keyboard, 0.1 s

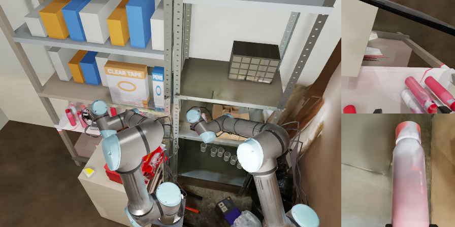R 215 1238 992, 31 87 38, 95 -31 -6, 38. L -466 1101 961, -38 81 45, -92 -37 -11, 60. Camera 1297, 0 74 68, 100 0 0

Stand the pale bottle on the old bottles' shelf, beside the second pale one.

R> a1 s1 x19
